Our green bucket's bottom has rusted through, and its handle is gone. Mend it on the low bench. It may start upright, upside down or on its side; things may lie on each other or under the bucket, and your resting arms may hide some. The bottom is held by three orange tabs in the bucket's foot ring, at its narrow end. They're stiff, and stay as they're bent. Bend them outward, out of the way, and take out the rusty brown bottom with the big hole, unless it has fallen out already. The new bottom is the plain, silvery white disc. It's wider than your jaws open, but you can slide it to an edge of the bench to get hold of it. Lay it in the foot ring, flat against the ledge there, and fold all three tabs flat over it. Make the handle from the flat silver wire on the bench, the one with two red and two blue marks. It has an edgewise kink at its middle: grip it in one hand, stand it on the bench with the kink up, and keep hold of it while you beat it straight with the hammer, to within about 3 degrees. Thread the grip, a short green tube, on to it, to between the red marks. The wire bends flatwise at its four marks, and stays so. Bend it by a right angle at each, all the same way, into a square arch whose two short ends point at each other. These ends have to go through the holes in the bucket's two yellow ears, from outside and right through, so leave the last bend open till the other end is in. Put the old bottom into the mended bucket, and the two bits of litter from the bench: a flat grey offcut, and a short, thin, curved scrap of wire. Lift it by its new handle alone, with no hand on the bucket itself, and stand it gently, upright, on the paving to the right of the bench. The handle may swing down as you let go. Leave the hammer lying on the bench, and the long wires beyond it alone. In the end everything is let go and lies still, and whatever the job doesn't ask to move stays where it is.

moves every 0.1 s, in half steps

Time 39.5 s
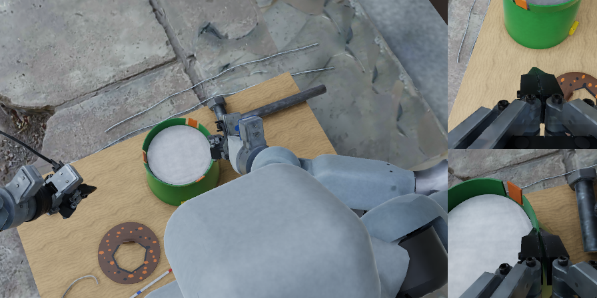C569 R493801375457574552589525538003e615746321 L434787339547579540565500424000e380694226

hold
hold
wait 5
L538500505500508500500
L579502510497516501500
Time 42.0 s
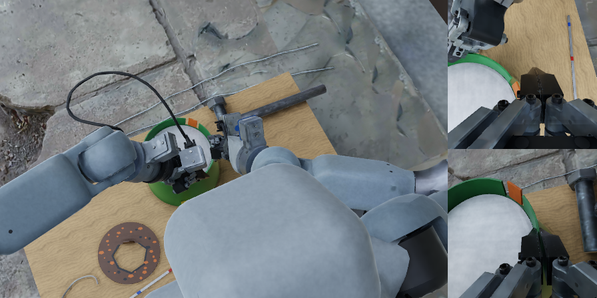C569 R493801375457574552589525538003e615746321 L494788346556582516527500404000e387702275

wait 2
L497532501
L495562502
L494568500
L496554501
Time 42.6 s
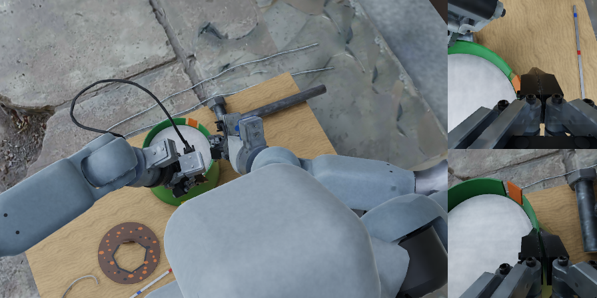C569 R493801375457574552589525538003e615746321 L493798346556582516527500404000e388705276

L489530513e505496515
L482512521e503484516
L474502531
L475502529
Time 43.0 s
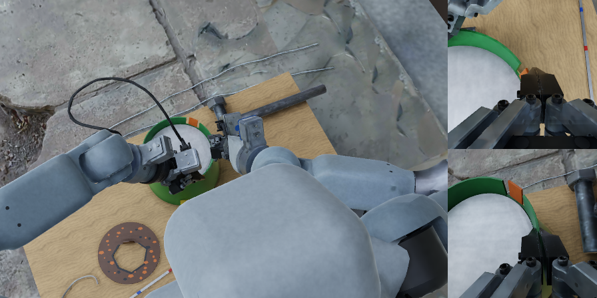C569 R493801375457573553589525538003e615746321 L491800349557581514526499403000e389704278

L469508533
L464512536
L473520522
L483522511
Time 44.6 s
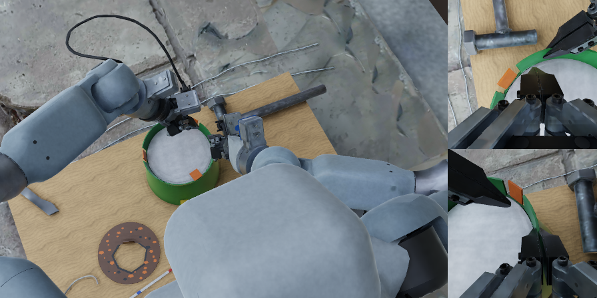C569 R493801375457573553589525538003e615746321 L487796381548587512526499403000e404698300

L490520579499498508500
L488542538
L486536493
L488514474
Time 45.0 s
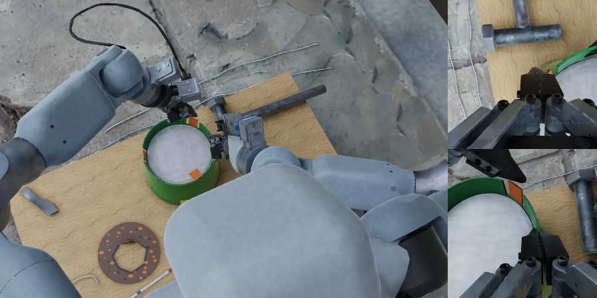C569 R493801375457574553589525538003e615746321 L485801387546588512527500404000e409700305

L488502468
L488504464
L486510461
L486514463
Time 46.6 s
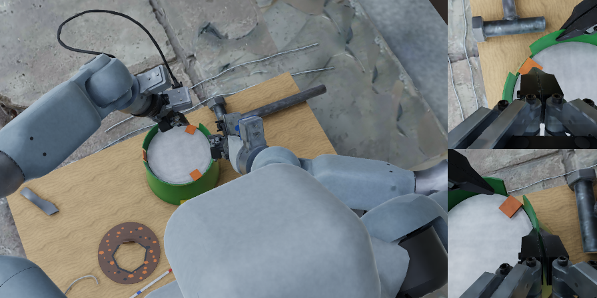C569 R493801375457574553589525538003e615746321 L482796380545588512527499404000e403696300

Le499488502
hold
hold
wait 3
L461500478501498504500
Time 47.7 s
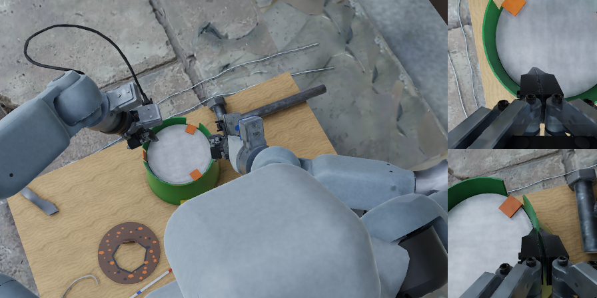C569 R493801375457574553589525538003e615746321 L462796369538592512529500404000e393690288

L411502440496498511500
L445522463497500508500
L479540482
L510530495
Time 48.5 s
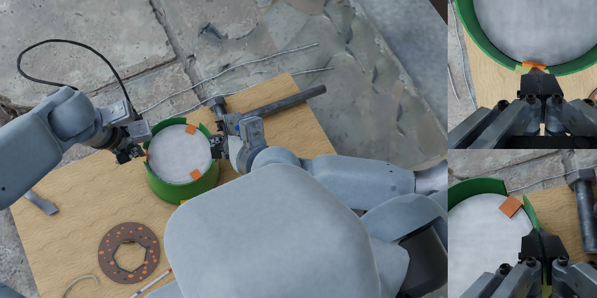C569 R493801375457574553589525538003e615746321 L457802363533594511530500405000e391690285

L542506502
L528512499
L514518497e509496512
L501522496e507494511
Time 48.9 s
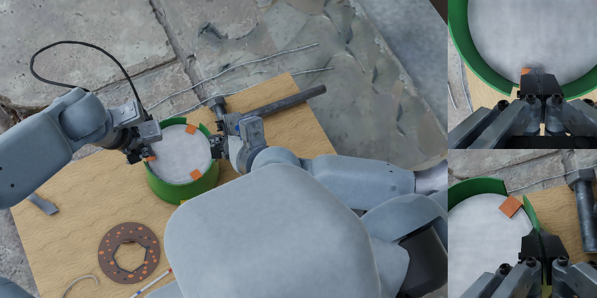C569 R493801375457574553589525538003e615746321 L462804364535593511529500404000e393690288

L493524495
L491516495
L491516495
L489482494
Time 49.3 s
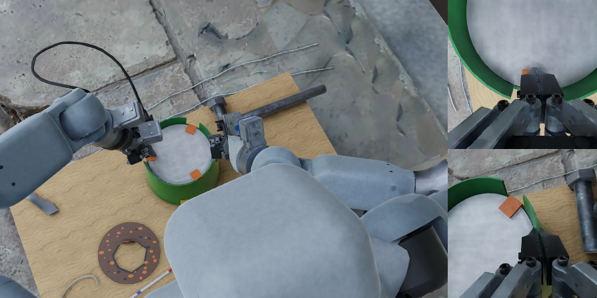C569 R493801375457574553589525538003e615746321 L462804364535593511529500404000e393690289

L486446493
L490426498
L499428504
L501450503
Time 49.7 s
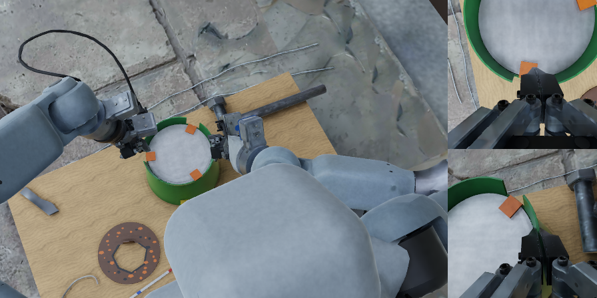C569 R493801375457574553589525538003e615746321 L460792363534593510529500404000e391683286

L499464502
L500482500e502476501
L499492502e503480503
hold
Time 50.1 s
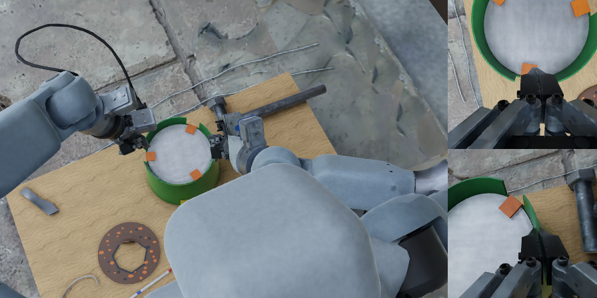C569 R493801375457574553589525538003e615746321 L460789363534593510529500404000e392679285

hold
hold
hold
R500458500 L486494491503494480514
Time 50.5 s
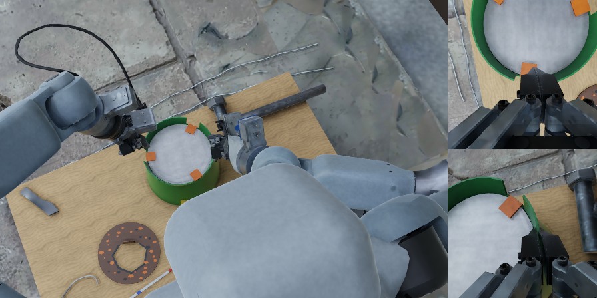C569 R494801374458575552589524538003e615745321 L460788363537592511529500404001e391680283

R503416499499500502498 L473486482507490458508
R501404504495504515498 L456488476505486451509
R500418506490506528498 L461488478505486451505
R512448502481508534498 L461488479505486451510
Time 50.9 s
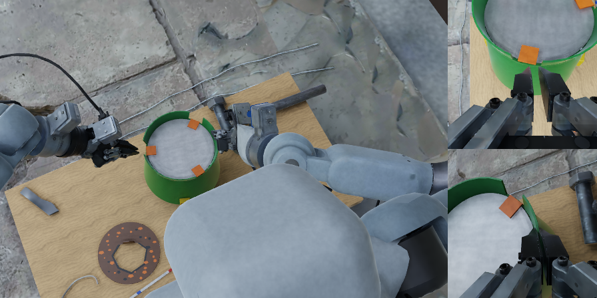C569 R496789372451575545587537532003e621739321 L455784358566573519535493407010e383688267

R520466499478510539498e566442464 L457488478505486451508
R522478497475512540498e564438457 L456490480506486453511
R524490494473512539498 L456492480506486453508e496560452
R522498493473512539498 L456492480505486451512e501564462
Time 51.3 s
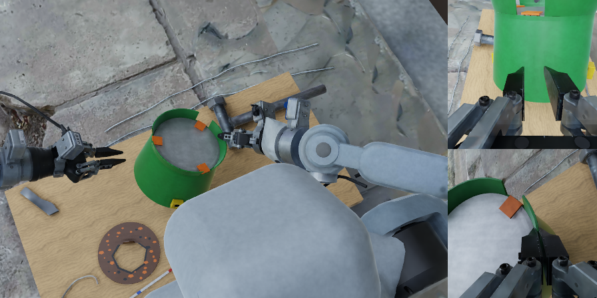C569 R499787369436568535576562518003e633727315 L449780355584548527538485409019e381697257

R520504490473512539498 L454492481505486451509
R517512487473512539498 L452494479504486453512
R516518486473512539498 L453496477504486455509
R513518481471512539498 L457498478504488453512
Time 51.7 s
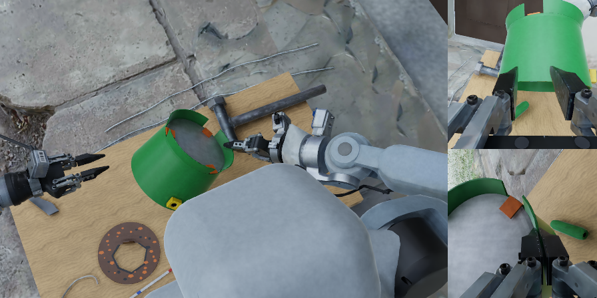C569 R503791364419552526552585493003e639720308 L440775350592508537538473412033e383710253

R508516477471512539498 L457496478506488453508
R502508477473512539498e499532451 L515504505503492475505
R501504475471512539498e493538449 L573506533499496496500e511528500
R496496475471512540498 L613486547e510522508
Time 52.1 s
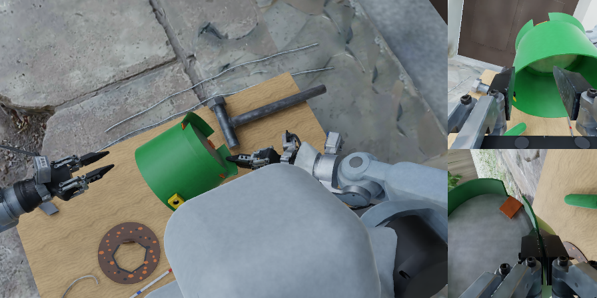C569 R504794357409533523526592469003e639725299 L446775354590494542539469413037e386719254

R492490474472512541498 L612482544
R490484469471512540498 L567488522
R489482464471512540498 L523494502
R487480470476510536498
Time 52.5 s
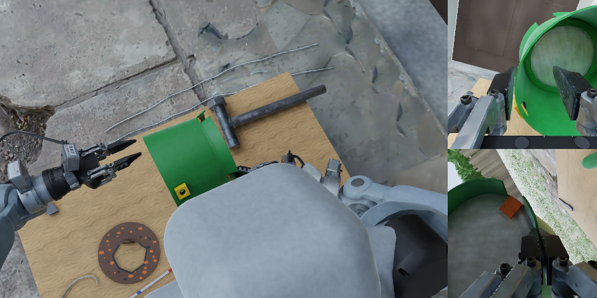C569 R502792349404512525497586449003e636731291 L458773358591493542538469413037e387721256

R488484474478508530498
R492484487486508522498
R493486491490506516498
R494486498497502509498e500500513
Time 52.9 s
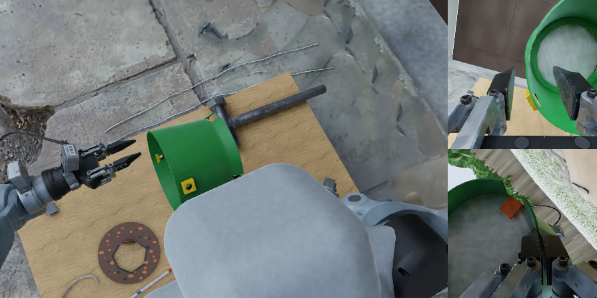C569 R501791345404503528485579440003e634735286 L458773358591493542538469413037e387721256

R497488503e502496518
R497490508
R495488507
R495488509
R497486509
R497486509
R497488508
R495488507
R495488507
R497486508
R497486508
R495488507
R495486509
R495486509
R495486507
R495486507
R495486507
R495486507
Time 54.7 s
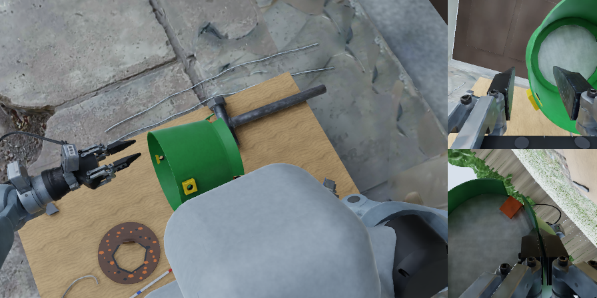C569 R501791345404502528484578439003e634734289 L458773358591493542538469413037e387721256

R495486507
R497490508
R498494506
R499496504
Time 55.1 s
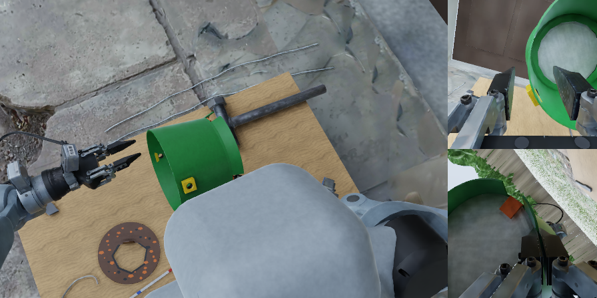C569 R501790345404501528483578440003e634735289 L458773358591493542538469413037e387721256

R499496502
R499496502
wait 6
L523502513503502497500
L541502523506504494500
L543500522506506494500
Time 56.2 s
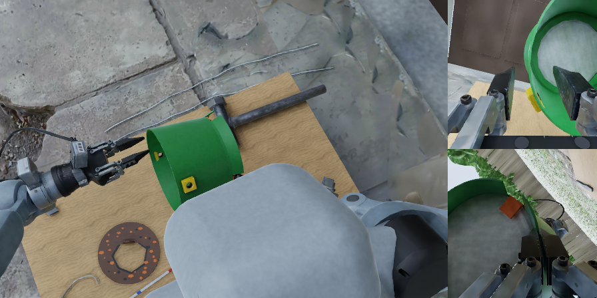C569 R500790346404500528483579441003e634735289 L462774360591490540535470411037e389723260

L529500519505502498492
L524498517503500499492
L525496513503500499493
L518496509e507514498
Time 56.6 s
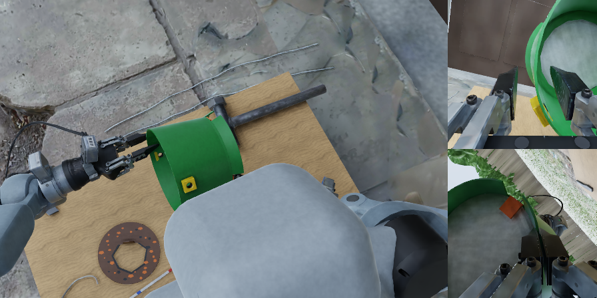C569 R500790346404500528483579441003e634735289 L468774363592489538534471410031e391726263

L515496505501500498488e506514496
L514494509501498498489
L516494508500500500492
L517494506
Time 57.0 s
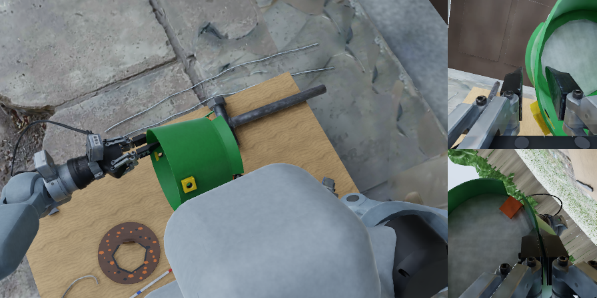C569 R500790346404500528483579441003e634735289 L470774364591488539534471411022e392727263

L516494508
L513496505
L508496503501500498478
L504498501500500500478
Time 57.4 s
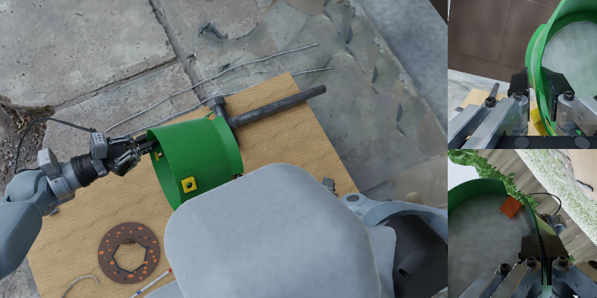C569 R500790346404500528483579441003e634735289 L472773365591488539534471411013e392727264

L504498501500500500487
hold
hold
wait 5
R500502500500500500538
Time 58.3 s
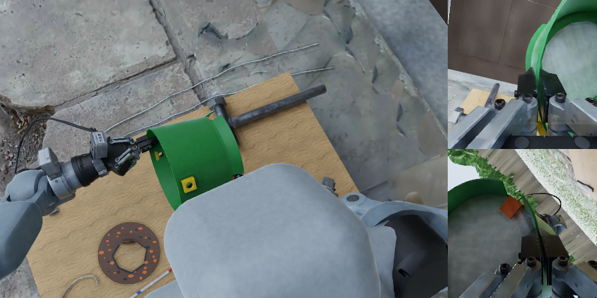C569 R500789346404500528483579441003e634735289 L472773365591488539534471411003e392727264

R500502500500500500538
R500502500500500500530
R500504500499500497511 L497496503
R502506501 L497496503
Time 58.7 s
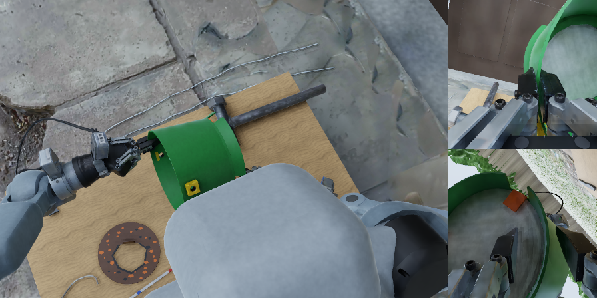C569 R500788346404499528482578440039e634734288 L472774364592489539534471411003e392727263

R503508499 L499496502
R504508499 L499496502
R504508499 L499496502
R504508501 L497496503
R504510501 L497496503
R549510488 L474514497487488508498
R593508472 L448532490470476517497
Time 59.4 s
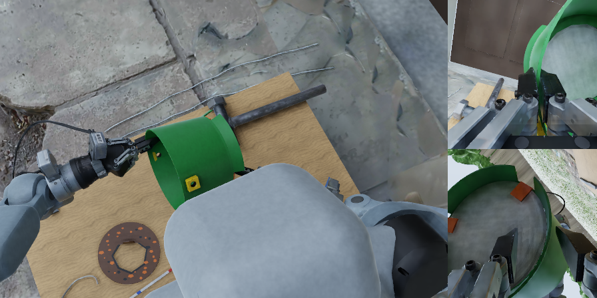C569 R506787344404499529481578441039e637731289 L468776365589495545541466416003e390724260

R582518479512494483500 L440538478463472521498
R550524497525490473500 L451532476463474519497
R527514518532488469500e519442558 L454528475465476519497
R516514521536486466500e516442563 L451528476465476519497
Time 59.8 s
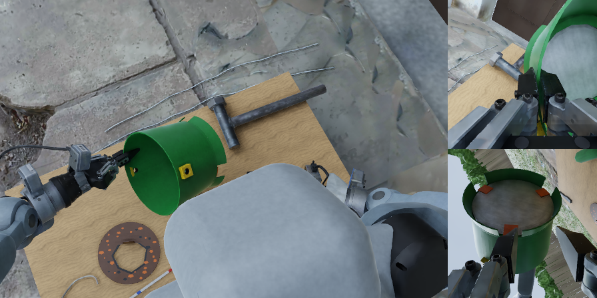C569 R515790345403512523500590456039e642718296 L455786361576524561564454438003e383713245

R508512520539484463500 L451522478465474519498e488460434
R507514522539484463500 L452516480465474519498e492464440
R508512524538484465495 L453504483468474518498
R510514525539486463495 L454500486468474518498
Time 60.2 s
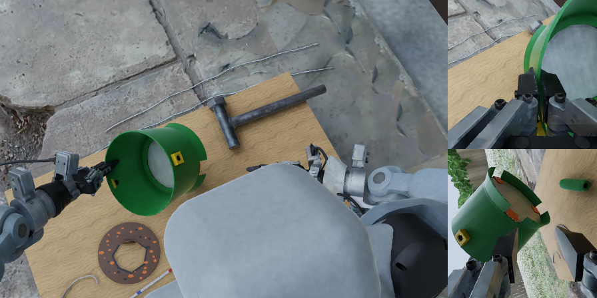C569 R517793349407531518528595484037e643708306 L442792357557551564581452467003e381705234

R510512525539486463494 L454496486467474520498
R506510524538484465500 L453492487467474520498
R508510524538484465500 L455492490469474521498
R508508526538486465500 L454496492469474521498
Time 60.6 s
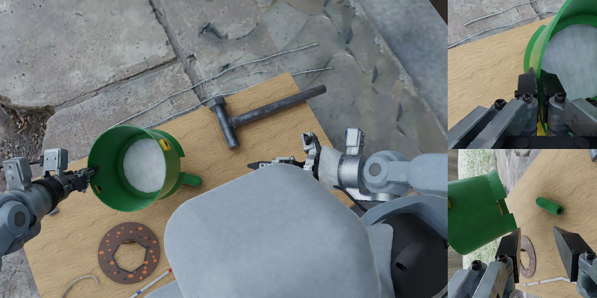C569 R518795354415549519552584515033e643699313 L431794353534575557592460498003e380700231

R507508528538486465500e498478518 L458504493467474520498
R507508528538486465500 L456508497467474520498
R508506531540486466494 L458514498467474520498
R507506528540486466495 L456518499467474522498
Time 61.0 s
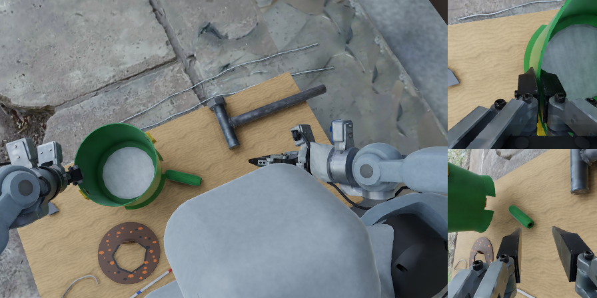C569 R520797359428564527568559543030e643698315 L422798350511591539594477526003e380701240

R506508525538486465494 L459526502472476520498
R504508523536486466500 L462534505475478516498
R505506527538486467500 L474542501484488509498e506498553
R507508528538486467500 L488542504496496505498e504496529
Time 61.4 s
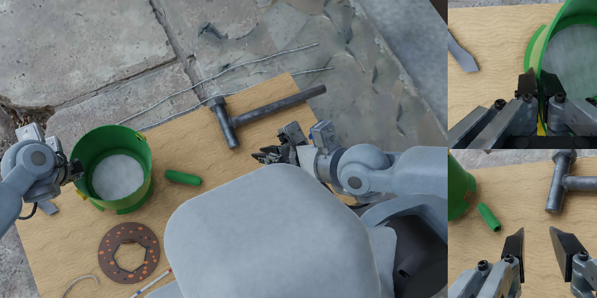C569 R521798364440571537573530561026e642704313 L417804350500597526592490538003e381702252

R504506523532488471500 L489534500
R504506518528490474500 L496526501
R503506514521494482500 L496514501
R502506507512496490500 L495510496
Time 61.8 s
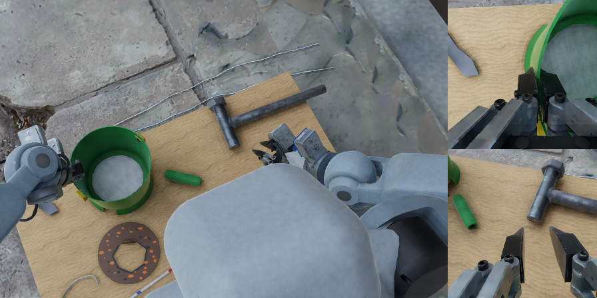C569 R521799368450572548571501571026e641713311 L416808350499596527592491539003e381703254

R504504506506498494500 L496510494498500499532e498488506
R505502504 L496510494498500499532e498488506
R505504504 L494504498499500502526
R505504504e500506494 L496500501499500502509
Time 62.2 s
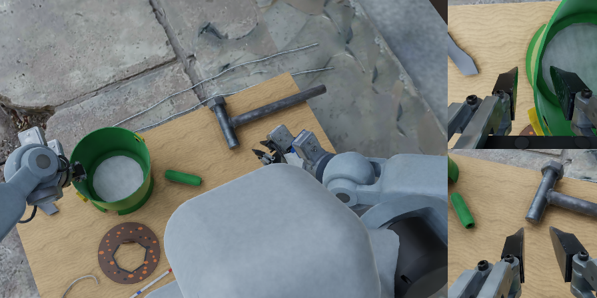C569 R521799368451572549570499571026e640714311 L416809350499597526592491539032e381701255

R505504504 L496502499
R505504504 L496502499
R506504502 L494502498
R506504502 L494502498
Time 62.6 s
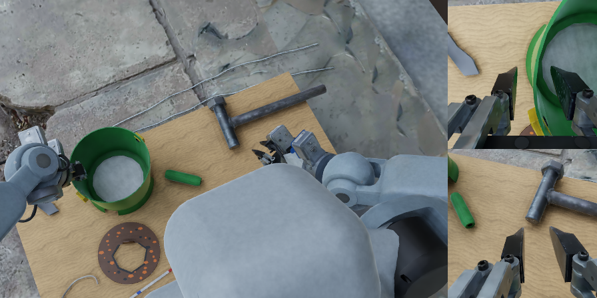C569 R521799368451572549570499571026e640714310 L416809350499597526592491539033e381701255

R505504504 L496502499
R505502504 L497502497
R505502504 L497502497
R505502504
R505502504
R507502505
R505502504
R503502503
R503502503
R503502503
R503502503
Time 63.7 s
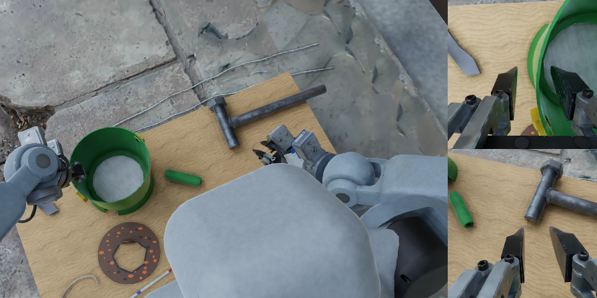C569 R522800368451572549570499571026e640714310 L416809350498597526592491539033e381701255

hold
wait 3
L502462490502502501500
L502422477502506501500
L507424481503522499500
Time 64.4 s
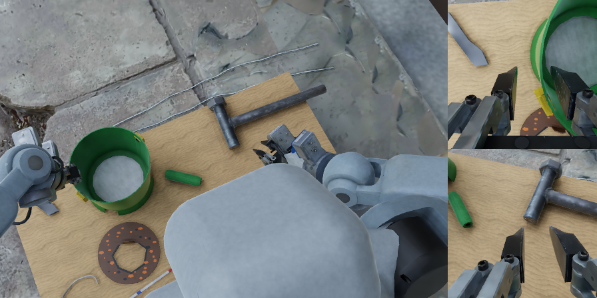C569 R522800368451572549570499571026e640714310 L416801346499597525593492535033e380696251

L510448484504538501500
L506470479504546501500
L508478477502548501500e500374513
L496484469501550504500
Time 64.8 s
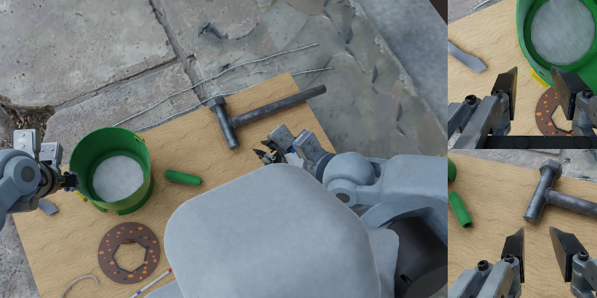C569 R522800368451572549570499571026e640714310 L418795342508596527600491501033e379682248

L494488468500550506500
L505500463499548504500e509442503
L513506464501550504500
L521524459501548503500
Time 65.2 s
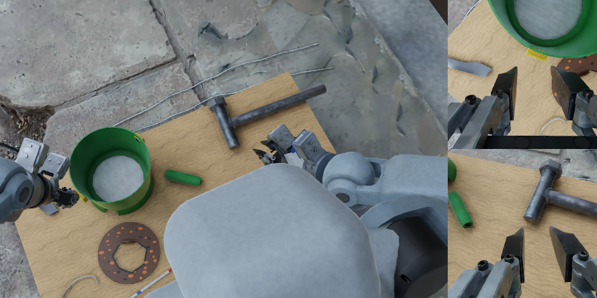C569 R522800368451572549570499571026e640714310 L419795335514596524593496464033e380671249

L533536457502546501500
L544554448500546500496e508480537
L552566444498546499500e511480557
L546560449497548503500
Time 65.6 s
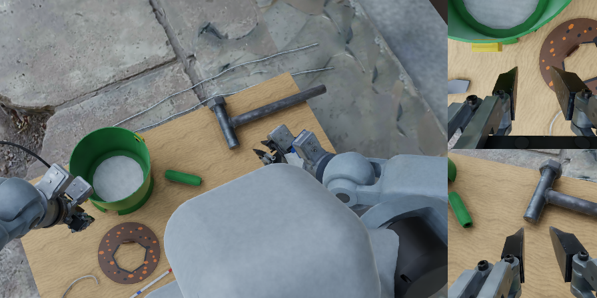C569 R522800368451572549570499571026e640714310 L427806327520596519575497434031e382669256

L543550458499548502500
L542538471500550500500
L537534475499550502500
L531528486501550503500
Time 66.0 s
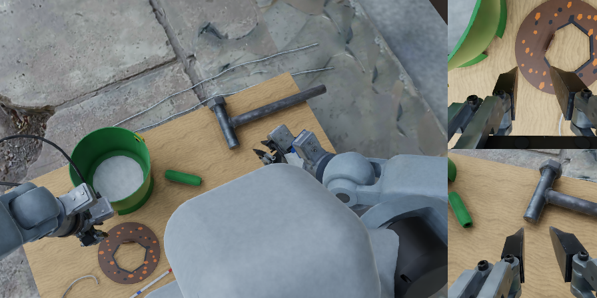C569 R522800368451572549570499571026e640714310 L434813322523596513550499413031e384669266

L531524486499552502500
L527520489499546502495
L522518491501538503495e514508537
L516514491500526500500e507508522
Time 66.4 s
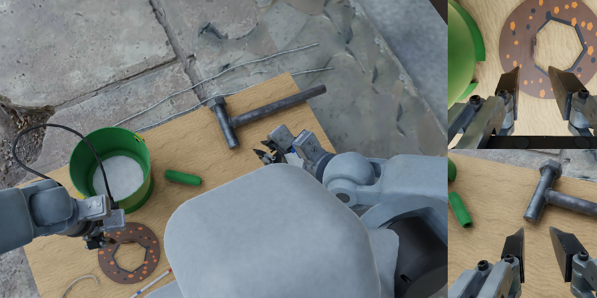C569 R522800368451572549570499571026e640714310 L440818319524597504517500401028e388669276

L517508495501518498500
L508502501500510500500
L504500499
hold
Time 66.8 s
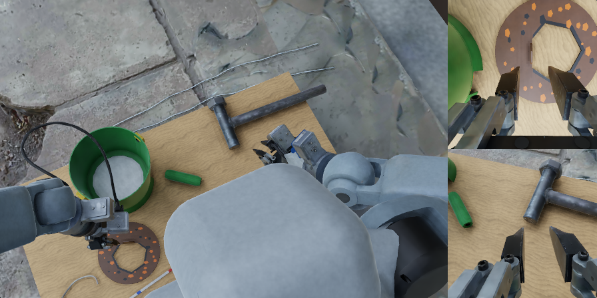C569 R522800368451572549570499571026e640714310 L441818319525597503510500401028e389669278

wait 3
L510534502
L518566504
L517566500
L513552500
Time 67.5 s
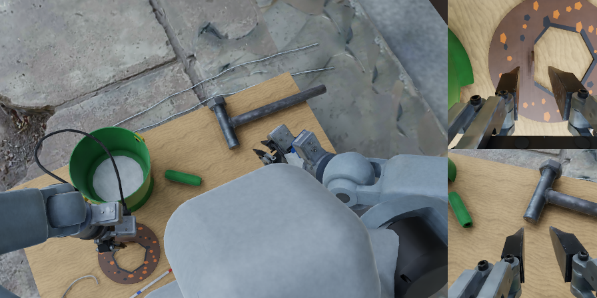C569 R522800368451572549570499571026e640714310 L443828319525597503510500401028e391676284

L508534503e500534506
L506522502e498526499
L501510503502500501472
L499504502502500501472
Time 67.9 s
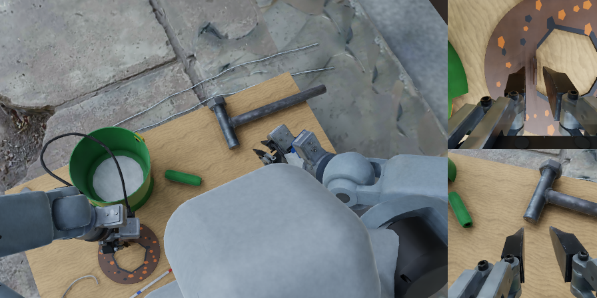C569 R522800368451572549570499571026e640714310 L445833320525597503510500401010e391681285

L500500500500500500483
hold
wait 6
L500460500
L498422499
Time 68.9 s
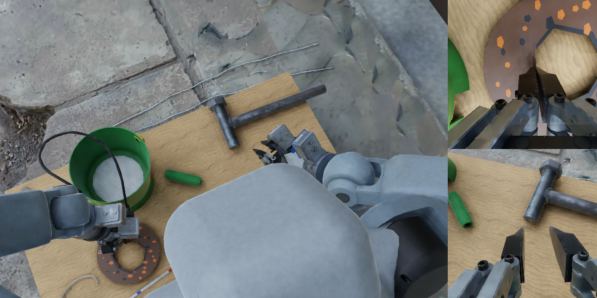C569 R522800368451572549570499571026e640714310 L445828319525597502510500401002e390678282

L505396493
L509390480
L514388473e479438418
L514386473e479446410
